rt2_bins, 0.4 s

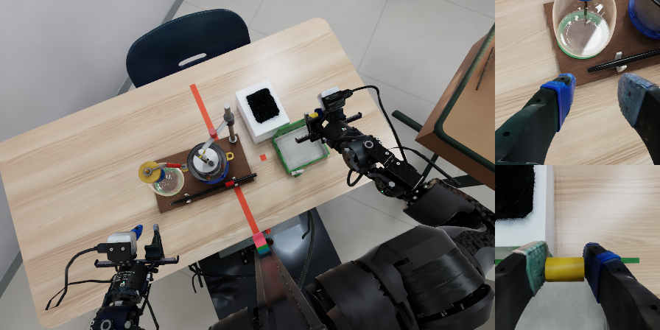R 310 -255 173, 77 -1 -64, -2 -100 0, 22. L 210 221 190, 73 -28 -62, -36 -93 0, 31. Camera 144 1 770, 18 -8 -98, -41 -91 0

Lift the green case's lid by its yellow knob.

0 138 128 129 128 128 128 255 128 128 128 128 128 128 167
